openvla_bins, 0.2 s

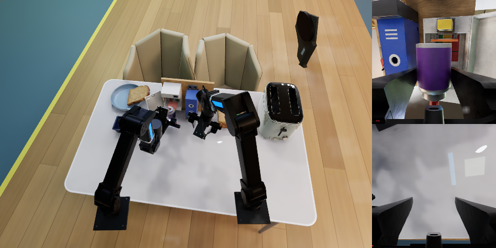R 75 27 1095, -17 56 81, 90 42 -10, 69. L -82 -62 1167, 37 -69 63, -93 -31 21, 47. Camera 1101, -3 -53 -84

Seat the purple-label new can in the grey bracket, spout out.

137 127 125 127 130 136 213 127 123 129 128 120 113 8
